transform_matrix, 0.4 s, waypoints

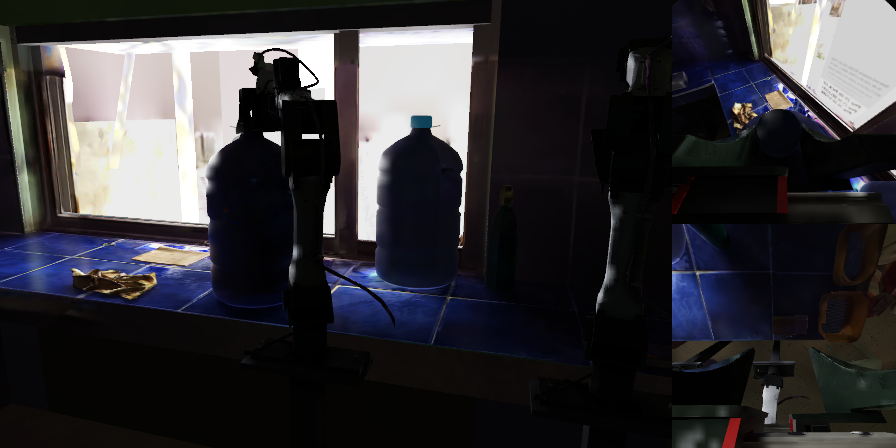R 275 -294 327, 49 -1 -87, 0 -100 1, 87. L 335 531 424, 54 84 -8, 84 -54 1, 57. Camera -852 -73 475, 93 30 -22, 31 -95 0
right matrix: 0.871 0.002 0.491 0.275 0.009 -1.000 -0.012 -0.294 0.491 0.015 -0.871 0.327; gripper: 0.087
left matrix: 0.036 0.843 0.537 0.335 0.074 -0.538 0.840 0.531 0.997 0.010 -0.082 0.424; gripper: 0.057

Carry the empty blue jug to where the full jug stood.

right matrix: 0.871 0.003 0.492 0.275 0.010 -1.000 -0.011 -0.294 0.492 0.015 -0.871 0.327
left matrix: 0.058 0.843 0.534 0.338 0.080 -0.537 0.839 0.533 0.995 -0.006 -0.099 0.416; gripper: 0.087
